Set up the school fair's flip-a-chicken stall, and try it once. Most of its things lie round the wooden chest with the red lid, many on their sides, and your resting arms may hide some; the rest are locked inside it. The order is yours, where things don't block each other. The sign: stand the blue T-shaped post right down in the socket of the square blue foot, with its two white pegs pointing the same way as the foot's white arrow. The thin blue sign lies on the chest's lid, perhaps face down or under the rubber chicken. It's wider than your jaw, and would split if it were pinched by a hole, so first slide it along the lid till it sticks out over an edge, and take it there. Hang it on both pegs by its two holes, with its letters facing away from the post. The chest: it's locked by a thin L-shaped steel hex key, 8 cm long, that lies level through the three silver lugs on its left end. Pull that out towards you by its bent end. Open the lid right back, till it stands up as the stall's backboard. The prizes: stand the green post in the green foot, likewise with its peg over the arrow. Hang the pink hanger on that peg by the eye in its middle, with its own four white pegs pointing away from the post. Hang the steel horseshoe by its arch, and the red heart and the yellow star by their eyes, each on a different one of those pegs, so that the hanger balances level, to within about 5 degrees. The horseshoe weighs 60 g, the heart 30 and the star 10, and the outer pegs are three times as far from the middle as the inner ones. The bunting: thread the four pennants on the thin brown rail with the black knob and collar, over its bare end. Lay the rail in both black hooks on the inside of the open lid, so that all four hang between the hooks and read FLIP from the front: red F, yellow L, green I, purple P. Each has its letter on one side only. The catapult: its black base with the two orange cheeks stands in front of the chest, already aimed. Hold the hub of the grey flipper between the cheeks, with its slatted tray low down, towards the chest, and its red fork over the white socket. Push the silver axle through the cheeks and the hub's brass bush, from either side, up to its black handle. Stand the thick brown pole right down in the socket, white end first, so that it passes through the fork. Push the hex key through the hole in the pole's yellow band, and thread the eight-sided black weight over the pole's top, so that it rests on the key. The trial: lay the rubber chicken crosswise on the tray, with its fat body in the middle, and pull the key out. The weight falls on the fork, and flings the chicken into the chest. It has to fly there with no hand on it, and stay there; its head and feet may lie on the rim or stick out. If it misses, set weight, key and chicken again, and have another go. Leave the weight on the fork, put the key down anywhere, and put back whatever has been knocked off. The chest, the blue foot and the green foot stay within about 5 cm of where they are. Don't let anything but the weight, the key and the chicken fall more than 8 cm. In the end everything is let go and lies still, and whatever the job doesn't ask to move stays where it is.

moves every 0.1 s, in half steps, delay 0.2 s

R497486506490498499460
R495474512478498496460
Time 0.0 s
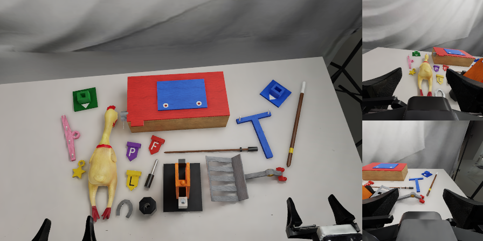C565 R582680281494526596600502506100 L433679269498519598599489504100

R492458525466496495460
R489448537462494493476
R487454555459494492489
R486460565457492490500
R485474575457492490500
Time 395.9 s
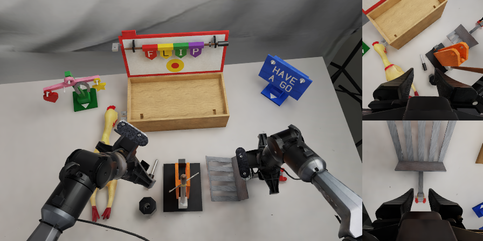C565 R559703305501600501493499600032 L474675304526591533581498441046

R498524498
R498520498
R498516498
R498516498
R498516498
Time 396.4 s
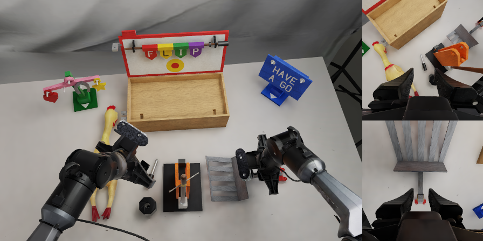C565 R559705305500600502493498600032 L474675304526591533581498441046

R500512498
R500510498
R500508498
R500508500
R500508500
R500508500
R500508500
R500508500
R500506500
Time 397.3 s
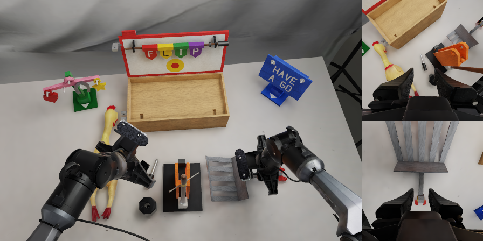C565 R559706305500600501492499600032 L474675304526591533581498441046

hold
hold
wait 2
R500520500
R500540502
R498552500
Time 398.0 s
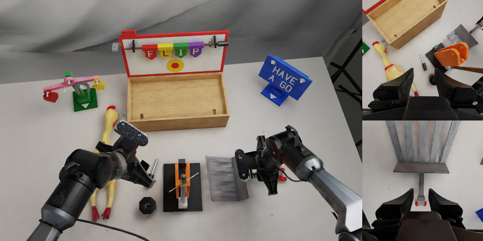C565 R559707305500600500492500600032 L474675304526591533581498441046

R498554500
R498546500
R498538498
R498524498
R498512498
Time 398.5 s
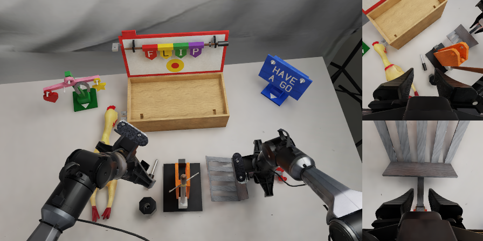C565 R559717305500600500492500600032 L474675304526591533581498441046

R498504498
R498502496
R498500496498500500467
R498500496498500500467
R498502496498498500482
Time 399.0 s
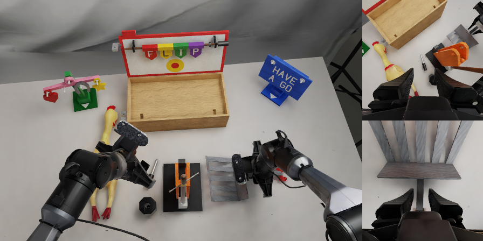C565 R559719305500600500493500600018 L474675304526591533581498441046

R498500496498498500487
R498500496498498500486
R498500496498498500486
R498476498
R498450498500500500490
R500422500506510503490
R500400504512518505490
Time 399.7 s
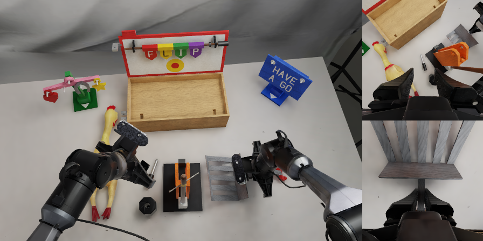C565 R559717305500600499492501600014 L474675304526591533581498441046

R501402508515532507490
R501408508517540510490
R500420504519546512490
R498428500519548514490
R496436496517548514490
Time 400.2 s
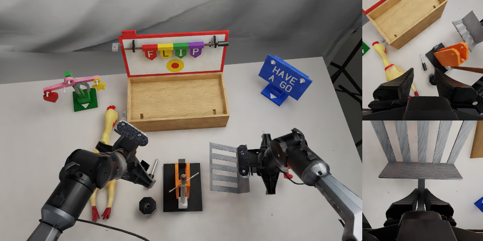C565 R559701306496600509510491599014 L474675304526591533581498441046

R495446490513548513490
R489456485509548513490
R488462481505548512490
R484472481503548512490
R480480480499548512490
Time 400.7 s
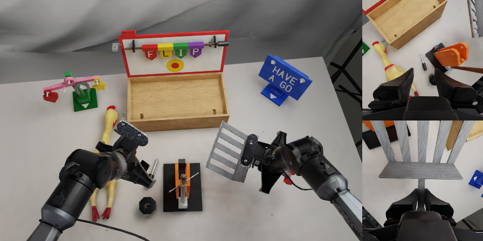C565 R557692306492598520544485589014 L474675304526591533581498441046

R477492482495550510490
R473500486493550509490
R471510491491548507490
R468518495490548505490
R466526499486548503490
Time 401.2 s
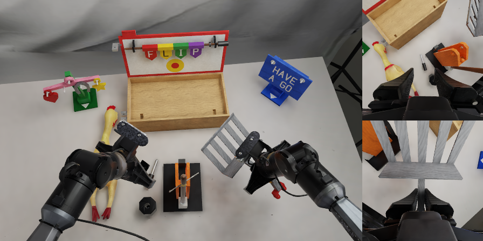C565 R552692302492598519572493569014 L474675304526591533581498441046

R461528505486548501490
R461532507486546501490
R461534509486546501490
R461538511486546499490
R459542510486548499490
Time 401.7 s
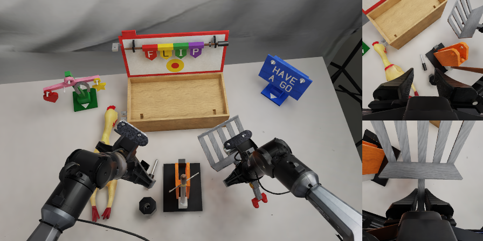C565 R545700303496599510590499543014 L474675304526591533581498441046

R461544513486548499490
R463542511488544499490
R471530510492532499490
R479526506496520500490
R485522507498512500490
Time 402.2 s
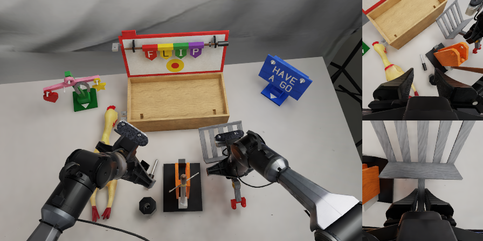C565 R538711305500600500599500513014 L474675304526591533581498441046

R488520505500508500490
R487512507502508502490
R489508509504506502490
R491510507
R492508505
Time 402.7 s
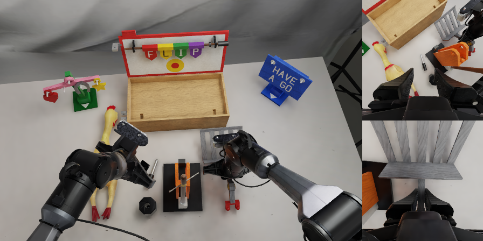C565 R537716305501600498600499508014 L474675304526591533581498441046

R494510503
R496512500
R496512500
R496506498
R496502498
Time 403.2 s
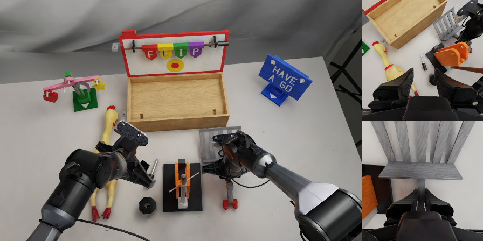C565 R536718306500600499600500507014 L474675304526591533581498441046

R496502498
hold
hold
hold
hold
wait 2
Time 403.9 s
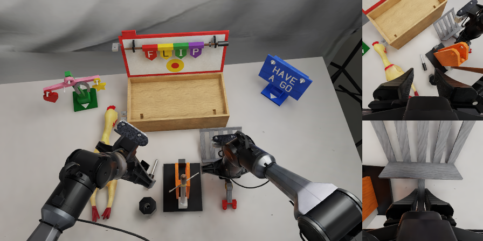C565 R536718306500600499600500506014 L474675304526591533581498441046

hold
R500500500500496500514
R500500500500498500514
R500500500500498500511
hold
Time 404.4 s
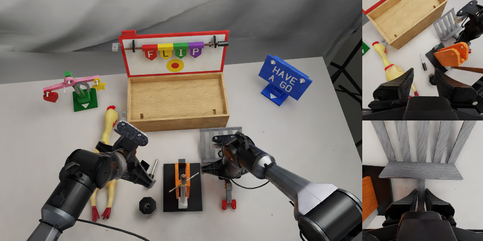C565 R536719305500600499600500507026 L474675304526591533581498441046

R504498502
R504498502
R504474502
R504448502
R510424495497506506500
R517408487497510514500
R526410478494518526496
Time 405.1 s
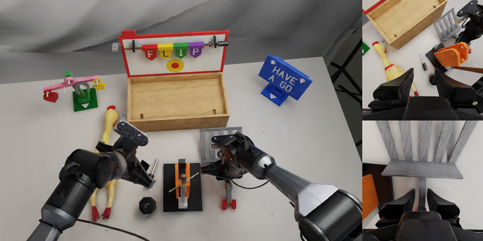C565 R536715305500600499600500508026 L474675304526591533581498441046

R533418471489522533500
R533438467487526537500
R527452470485528537500
R518464477483532535500
R513470485483532535500
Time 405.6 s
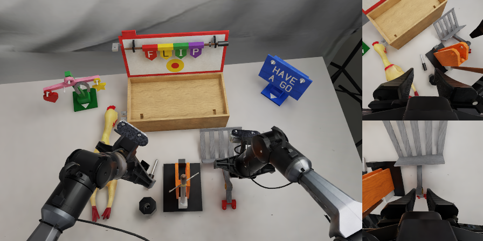C565 R541701301478597495597522491023 L474675304526591533581498441046

R511476493483534535500
R508478499483534535500
R507480507483534533500
R507482511483534533500
R507488515481534532500
